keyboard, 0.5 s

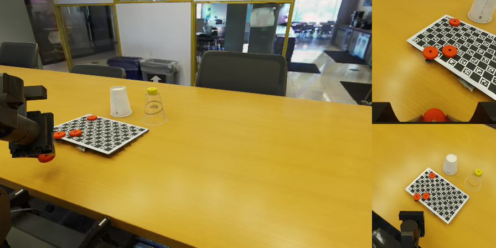R -369 330 486, -18 61 77, 98 0 22, 35. Camera 377, 0 45 89, 100 0 0

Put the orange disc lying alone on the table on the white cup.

> d20 r51 w79 k4 e5 l2 x3
